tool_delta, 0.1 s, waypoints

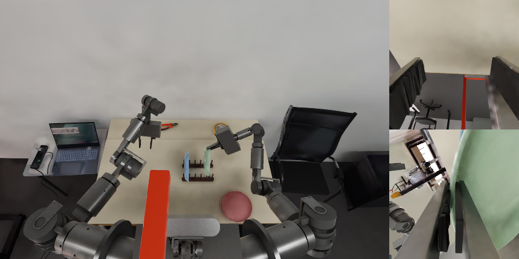R 115 1188 660, -86 49 -16, 52 77 -37, 4. L -259 1172 664, -12 92 -38, 99 11 -4, 56. Camera 1478, 2 83 56, 100 -2 0

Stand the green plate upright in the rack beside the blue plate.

R501495518516495490496 L500500500500500499499
